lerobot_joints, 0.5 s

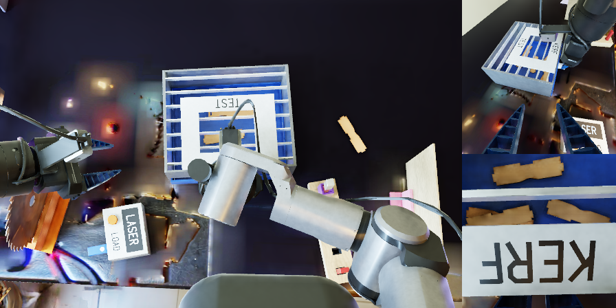R joints -52 -17 63 -81 -35 83 -24, 346 5 25, 17 1 -99, 7 -100 0, 12. L joints -13 74 -24 -97 -55 -50 -9, 364 226 187, 28 -75 -60, -94 -34 0, 45. Camera 134 2 1142, 25 1 -97, 2 -100 0
{"right_j1.pos": -52.2, "right_j2.pos": -16.8, "right_j3.pos": 62.8, "right_j4.pos": -81.1, "right_j5.pos": -34.7, "right_j6.pos": 82.7, "right_j7.pos": -23.5, "right_grip.pos": 12, "left_j1.pos": -13.1, "left_j2.pos": 73.5, "left_j3.pos": -23.6, "left_j4.pos": -97.3, "left_j5.pos": -54.8, "left_j6.pos": -50.2, "left_j7.pos": -9.2, "left_grip.pos": 45}

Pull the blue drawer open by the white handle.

{"right_j1.pos": -49.4, "right_j2.pos": -18.4, "right_j3.pos": 64.6, "right_j4.pos": -88.1, "right_j5.pos": -32.6, "right_j6.pos": 85.3, "right_j7.pos": -19.6, "right_grip.pos": 0, "left_j1.pos": -13.1, "left_j2.pos": 73.5, "left_j3.pos": -23.6, "left_j4.pos": -97.3, "left_j5.pos": -54.8, "left_j6.pos": -50.2, "left_j7.pos": -9.2, "left_grip.pos": 45}
